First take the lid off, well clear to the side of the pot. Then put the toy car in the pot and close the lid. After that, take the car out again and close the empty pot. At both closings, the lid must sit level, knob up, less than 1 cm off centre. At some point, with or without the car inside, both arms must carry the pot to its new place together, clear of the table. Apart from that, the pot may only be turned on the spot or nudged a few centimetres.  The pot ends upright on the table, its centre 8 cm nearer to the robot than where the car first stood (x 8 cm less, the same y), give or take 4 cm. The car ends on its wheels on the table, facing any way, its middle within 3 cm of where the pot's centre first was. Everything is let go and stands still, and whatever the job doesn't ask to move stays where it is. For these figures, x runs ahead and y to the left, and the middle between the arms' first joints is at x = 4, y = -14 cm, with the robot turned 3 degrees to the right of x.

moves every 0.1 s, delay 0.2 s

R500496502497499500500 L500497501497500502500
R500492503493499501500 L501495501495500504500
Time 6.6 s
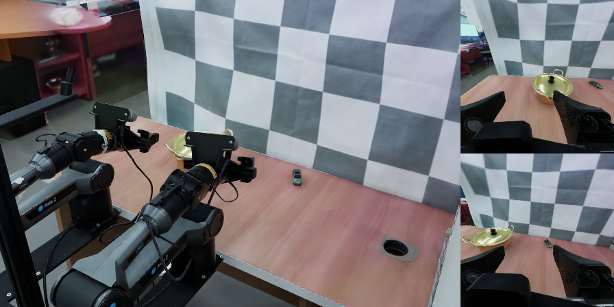C529 R504628470540520590592491461090 L445632512549527583587498450090

R502484509487498502494 L502489504490501508494
R504478514482496502494 L504484506487502511494
R508478521478495502492 L507483510484502513492
R512479526477495502495 L508484512483502514495
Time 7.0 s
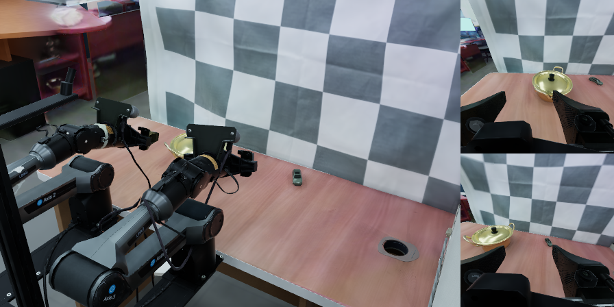C529 R504625472538528588592490463086 L445631513547536580586500449086

R517486531476495503493 L512487515483504514493
R521491533476495503495 L514489516483505515495
R516496524483497502500 L510494512488503510500
R519501523485498502500 L512496510489504509500
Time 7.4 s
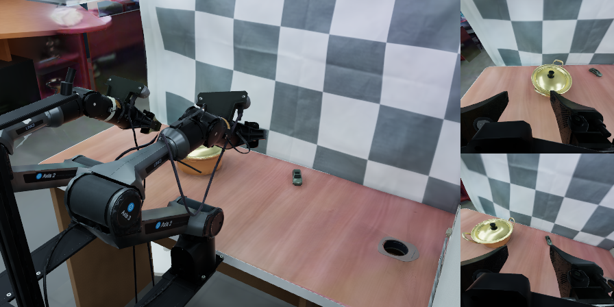C529 R508618480532551580595485471076 L448626516543557570584503446077

R524505525484498503500 L515498510489505509500
R525506525484498503500 L516498510489505509500
R527509524484498503491 L517499510490506509492
R529514524484499504491 L518500510490507509492
